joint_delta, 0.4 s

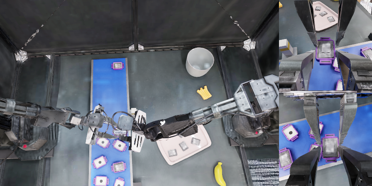R joints 9 16 14 -46 20 60, -29 81 117, 15 71 -69, 97 -22 -2, 31. L joints 7 -11 63 -139 24 153, -21 104 107, -20 -83 -52, -97 24 0, 37. Camera -238 21 1019, 39 -2 -92, -6 -100 0

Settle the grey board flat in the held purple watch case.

R498500502500499500512 L500500500501501500489
